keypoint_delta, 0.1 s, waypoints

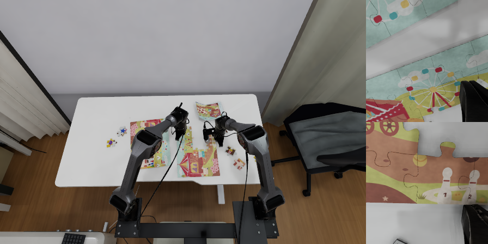R 178 1131 524, 0 100 2, -8 -2 100, 0. L -34 1082 538, 0 100 0, 31 0 95, 0. Camera 1144, -2 87 50, 100 2 0

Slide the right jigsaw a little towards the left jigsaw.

R495500500500500497500500497 L501500500500500499499500499
